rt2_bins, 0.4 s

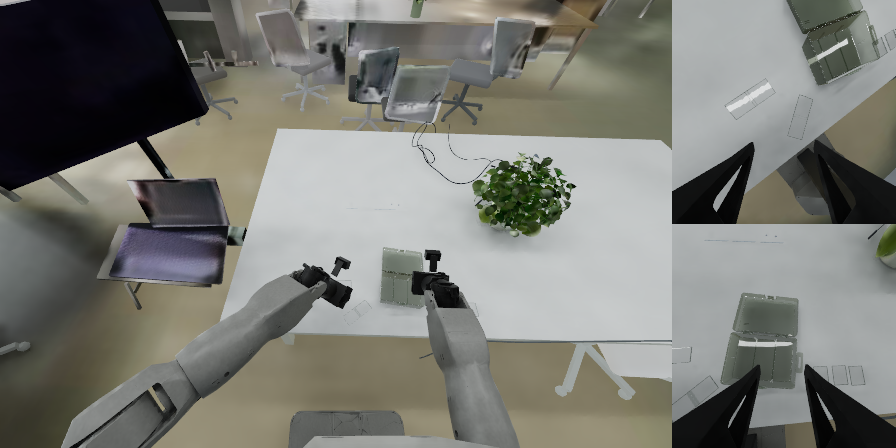R 529 -239 163, 61 -10 -79, -11 -99 4, 52. L 489 43 134, 20 -37 -91, -57 -80 20, 71. Base. Camera 159 59 956, 60 -1 -80, 0 -100 1

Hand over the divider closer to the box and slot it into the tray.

0 112 136 117 133 140 119 138 106 100 108 122 158 101 75 128 128 128
